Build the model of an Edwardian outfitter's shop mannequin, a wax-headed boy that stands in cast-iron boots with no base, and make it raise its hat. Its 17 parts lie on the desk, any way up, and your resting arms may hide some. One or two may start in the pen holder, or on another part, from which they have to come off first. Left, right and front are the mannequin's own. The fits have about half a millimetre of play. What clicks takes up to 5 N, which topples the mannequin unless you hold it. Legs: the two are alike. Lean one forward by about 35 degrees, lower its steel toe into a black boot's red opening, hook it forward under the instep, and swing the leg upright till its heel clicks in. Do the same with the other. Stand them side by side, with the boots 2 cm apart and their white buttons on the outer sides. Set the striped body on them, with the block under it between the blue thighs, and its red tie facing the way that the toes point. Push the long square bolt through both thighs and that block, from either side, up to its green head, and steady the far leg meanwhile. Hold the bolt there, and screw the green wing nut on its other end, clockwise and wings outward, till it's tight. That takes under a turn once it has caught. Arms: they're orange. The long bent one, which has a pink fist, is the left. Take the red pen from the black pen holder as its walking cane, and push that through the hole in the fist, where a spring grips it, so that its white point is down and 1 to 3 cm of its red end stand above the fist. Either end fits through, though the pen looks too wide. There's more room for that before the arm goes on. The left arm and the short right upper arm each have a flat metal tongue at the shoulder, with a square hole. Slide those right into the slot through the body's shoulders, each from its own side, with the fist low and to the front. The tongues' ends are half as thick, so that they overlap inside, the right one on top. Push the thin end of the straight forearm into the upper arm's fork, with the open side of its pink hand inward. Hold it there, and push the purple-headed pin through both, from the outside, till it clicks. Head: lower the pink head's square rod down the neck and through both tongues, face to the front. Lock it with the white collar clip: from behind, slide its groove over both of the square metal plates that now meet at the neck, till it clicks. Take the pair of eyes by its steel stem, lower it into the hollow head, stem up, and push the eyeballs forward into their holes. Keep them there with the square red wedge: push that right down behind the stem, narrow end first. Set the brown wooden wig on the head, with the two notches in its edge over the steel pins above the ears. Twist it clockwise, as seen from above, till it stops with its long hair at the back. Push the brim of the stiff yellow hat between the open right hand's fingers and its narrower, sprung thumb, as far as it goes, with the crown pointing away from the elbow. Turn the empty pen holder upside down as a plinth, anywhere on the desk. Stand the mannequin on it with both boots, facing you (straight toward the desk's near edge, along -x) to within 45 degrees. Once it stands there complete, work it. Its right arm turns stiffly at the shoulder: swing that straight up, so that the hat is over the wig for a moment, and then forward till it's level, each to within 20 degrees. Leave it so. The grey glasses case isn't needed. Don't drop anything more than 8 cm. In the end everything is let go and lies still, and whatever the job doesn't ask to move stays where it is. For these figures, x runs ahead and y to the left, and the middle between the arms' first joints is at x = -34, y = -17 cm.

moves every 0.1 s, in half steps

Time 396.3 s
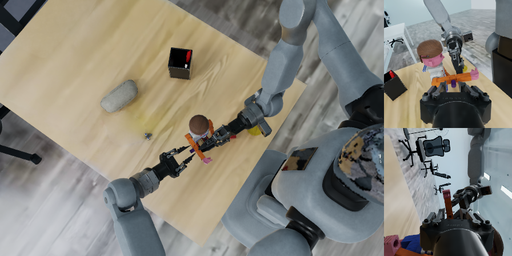C578 R507785292417499444492401514035e583711387 L502786293567549556555517418030e489732172

R551504537499506490500 L482506482499494496500
R559504543498512480500 L492532486498486494500
R562502540497514478500 L502546485498486492500
R560500540497514478500 L516552489497486490500
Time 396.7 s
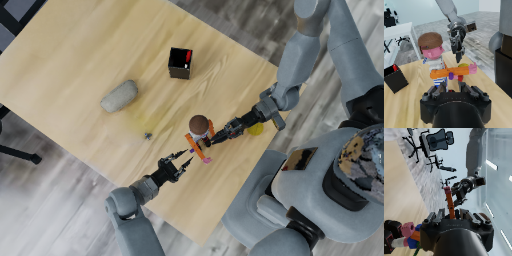C578 R518785300414509450481403516035e594705391 L500791291564546561563515423030e491732168

R561502544499514475500 L522562496497482489500
R559498543499514477500 L527564494497482489500
R545494551497514478500e583442506 L527564494498484488500
R535492560497514476500e592430500 L526564496498482488500
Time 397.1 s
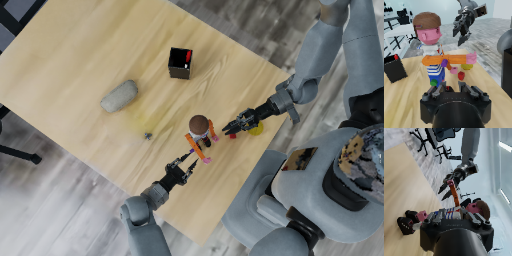C578 R528786310412523458466408519035e608693392 L505804291559542569573509432030e494734165

R526488565500514479500 L525564494497482489500
R511486566500514479500 L525562494497484490500
R496484570500516479500 L526564496499484490500
R491480567501514481500 L525564494498484488500
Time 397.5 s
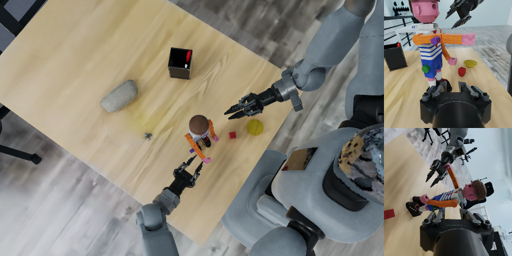C578 R530784324413537467454415524035e620677387 L510816291553538576581502442030e496736164

R486480565501512481500e545428463 L515538495498490492500
R478482567500512479500e538432459 L501514498e507512496
R473480564501512481500 L496500501e505508496
R470480566502512480500
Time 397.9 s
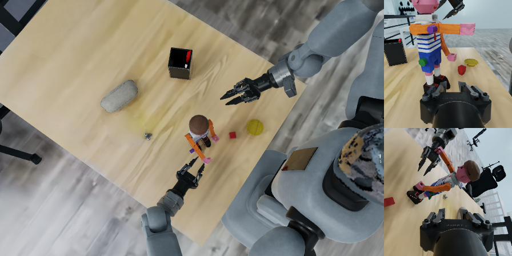C578 R526781337418551475443424531035e626664380 L511819290551537577583500444030e497738163

R467480564502514480500
R465478563501512483500e509458466
R467478562501512481500e507466469
R464476567502512479500
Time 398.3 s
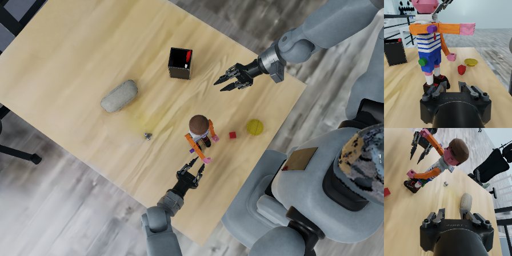C578 R521779349425564482435434538035e626655373 L511819290551537577583500444030e497738163

R463476563502510480500
R461476566503512482500
R463480565501514481500e480484483
R463480565502512480500e479490487
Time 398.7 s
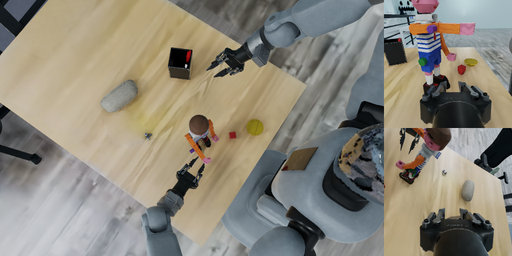C578 R515775361435575488429445544035e622650367 L511819290551537577583500444030e497738163

R462478568501512481500
R462480568500514479500
R462480568502514480500
R462484568502512480500
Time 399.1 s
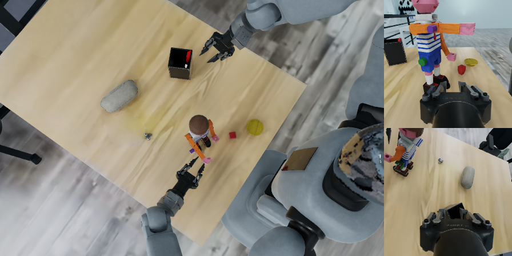C578 R509772374446584493426457551035e614648365 L511819290551537577583500444030e497738163

R463486570502514479500e448508501
R463488570500514479500e447514504
R459494567501514481500
R461504572502514479500
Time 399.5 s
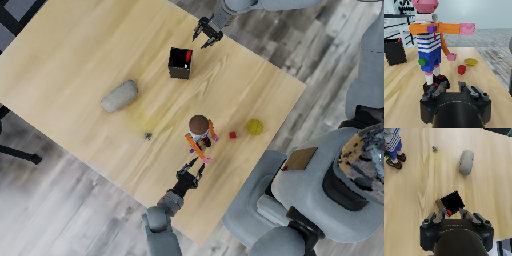C578 R503771387460592497425470559035e602651364 L511819290551537577583500444030e497738163

R463508565500512479500
R467528556500514479500
R473548548502516479500e428556518
R477552536500514479500e440560522
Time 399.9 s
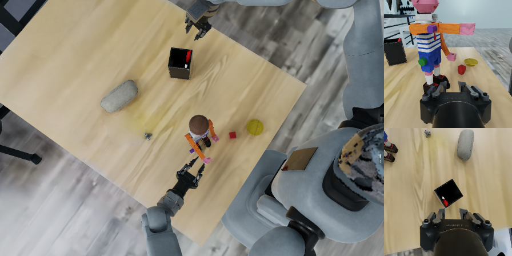C578 R498778397476597500428482567035e586659365 L511819290551537577583500444030e497738163

R485558519498512480500
R491564511500512479500
R496566501500512479500
R497542503500508487500e475544516
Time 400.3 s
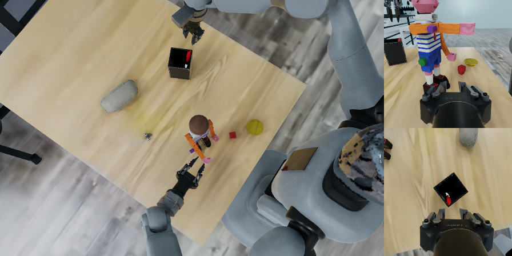C578 R497790398490599501431492572035e575669366 L511819290551537577583500444030e497738163

R497534505500506492500e492538521
R496532499496506495500
R500534500500504494500
R500528500500504494500
